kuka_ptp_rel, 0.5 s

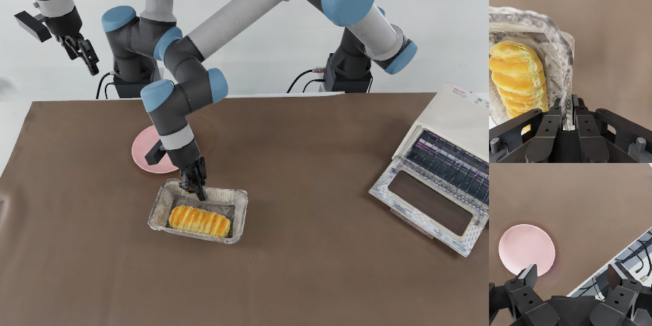R joints -205 -116 117 -90 -90 18, 329 -419 309, -1 0 -100, -68 -74 0, 85. L joints -241 -43 65 -109 -58 39, 603 -123 108, 43 30 -85, -90 24 -37, 7. Camera 1055 -31 905, -57 2 -82, 3 100 1

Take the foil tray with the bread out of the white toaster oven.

L: PTP_REL {A1 -1.64, A2 6.09, A3 -4.86, A4 -1.63, A5 -0.10, A6 0.54}
L: GRIP(7.1)
